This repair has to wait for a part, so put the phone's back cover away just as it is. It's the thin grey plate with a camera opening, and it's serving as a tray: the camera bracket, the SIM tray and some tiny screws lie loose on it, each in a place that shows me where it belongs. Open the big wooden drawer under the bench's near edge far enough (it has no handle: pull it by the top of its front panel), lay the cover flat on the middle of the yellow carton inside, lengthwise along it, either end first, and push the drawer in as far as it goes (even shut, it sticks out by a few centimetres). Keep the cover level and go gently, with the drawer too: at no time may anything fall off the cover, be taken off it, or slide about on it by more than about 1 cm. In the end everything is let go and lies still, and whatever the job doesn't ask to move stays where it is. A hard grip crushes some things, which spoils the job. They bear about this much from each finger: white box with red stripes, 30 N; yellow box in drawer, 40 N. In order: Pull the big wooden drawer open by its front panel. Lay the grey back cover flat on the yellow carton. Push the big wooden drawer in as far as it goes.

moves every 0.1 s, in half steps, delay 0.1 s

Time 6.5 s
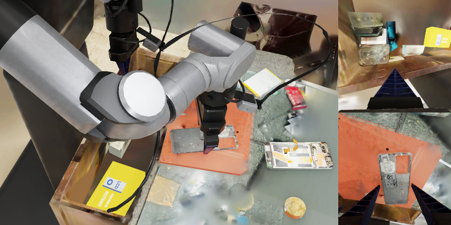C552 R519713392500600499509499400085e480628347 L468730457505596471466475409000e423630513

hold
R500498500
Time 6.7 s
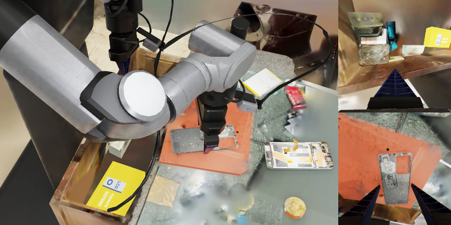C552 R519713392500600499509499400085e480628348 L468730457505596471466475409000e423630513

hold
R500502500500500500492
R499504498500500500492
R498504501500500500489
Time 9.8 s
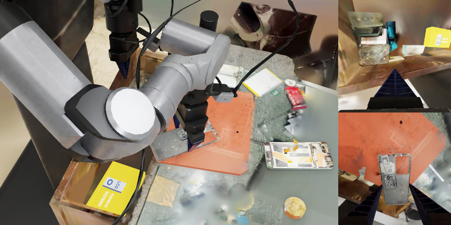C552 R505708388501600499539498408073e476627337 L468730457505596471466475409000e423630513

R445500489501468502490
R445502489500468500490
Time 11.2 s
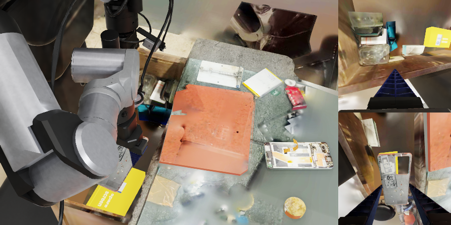C552 R468716379502600500590498457073e461628322 L468730457505596471466475409000e423630513

R470588505
R479590504
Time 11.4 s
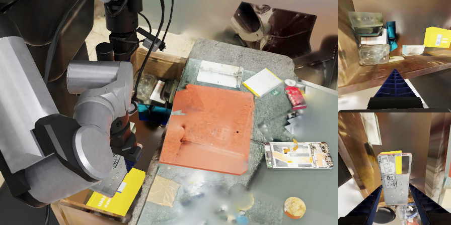C552 R464725379502600500590498457073e458632323 L468730457505596471466475409000e423630513

R481592503
R486586500e467542527
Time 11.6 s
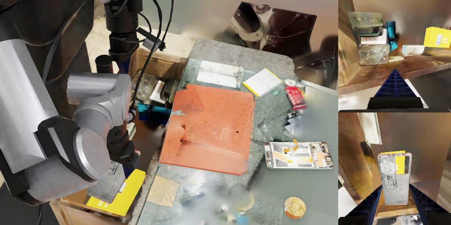C552 R463734380502600500590498457073e456636326 L468730457505596471466475409000e423630513

R487580499e466540528
R491566501
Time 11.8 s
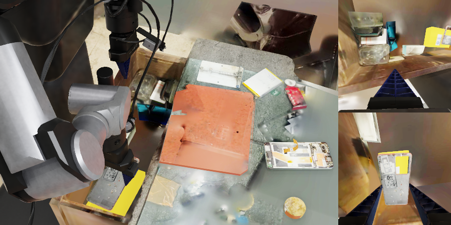C552 R462743380502600500591498458073e453640329 L468730457505596471466475409000e423630513

R494552502
R496534501
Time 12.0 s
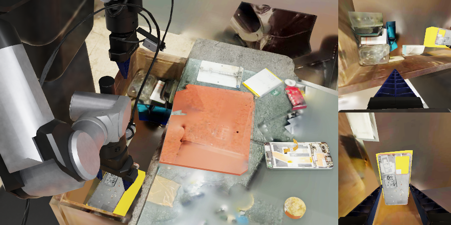C552 R461749380501600500590499457073e451642331 L468730457505596471466475409000e423630513

R494522499
R496510501
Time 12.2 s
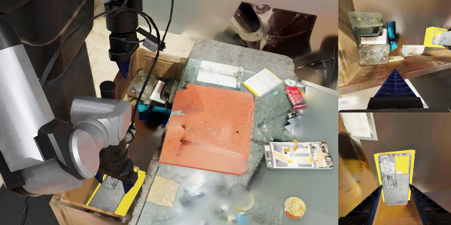C552 R461752380501600500590499457073e451643332 L468730457505596471466475409000e423630513

R495504503
R498502504
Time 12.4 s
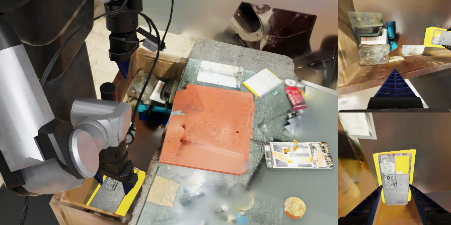C552 R461753380501600499590499457073e451644333 L468730457505596471466475409000e423630513

R497500502
R497500502
R497500502
hold
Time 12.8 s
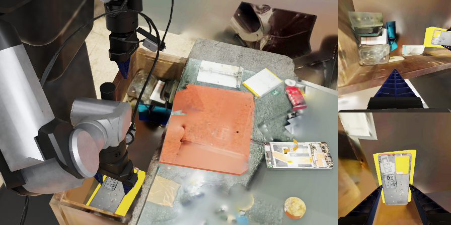C552 R461753380501600500590499457073e451644333 L468730457505596471466475409000e423630513

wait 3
R500504500
R503510501
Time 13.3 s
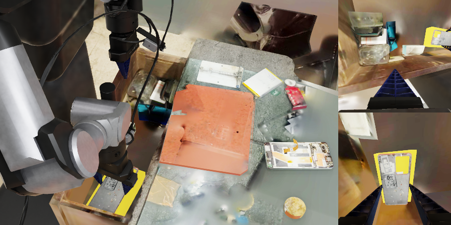C552 R461753380501600500590499457073e451644333 L468730457505596471466475409000e423630513

R502508499
R500506500
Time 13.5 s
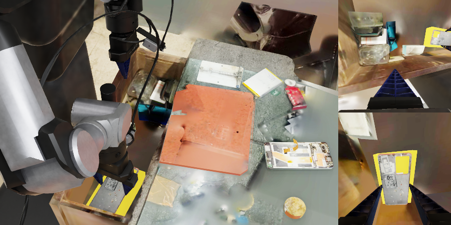C552 R461754380501600500591499458073e451644333 L468730457505596471466475409000e423630513

R500506500
R500506500
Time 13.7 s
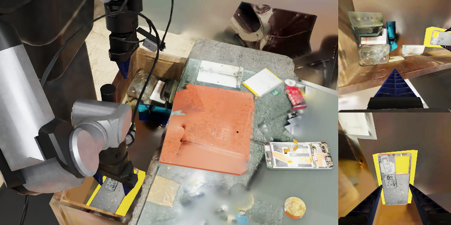C552 R461754380501600500591499458073e451644334 L468730457505596471466475409000e423630513

R499506498
R500506500e487506502
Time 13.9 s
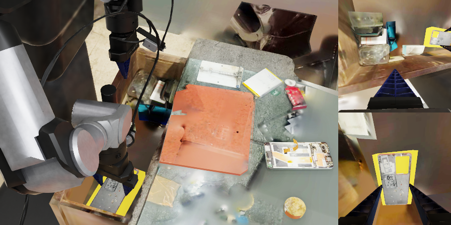C552 R461755380501600500591499457073e450644334 L468730457505596471466475409000e423630513

R502504499e488506503
R502504499
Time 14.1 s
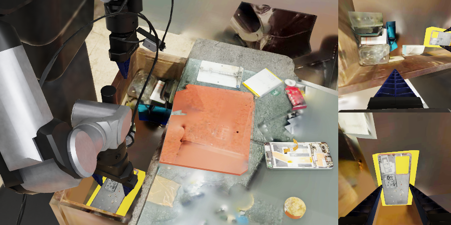C552 R461755380501600500591499458073e449645334 L468730457505596471466475409000e423630513

R502506499
R500500500
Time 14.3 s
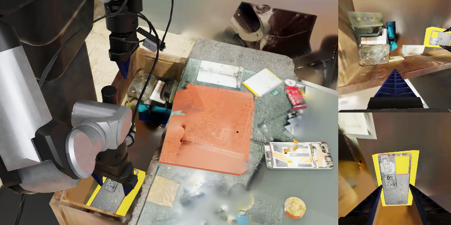C552 R461756380501600500591499458073e449645334 L468730457505596471466475409000e423630513

R500500500
hold
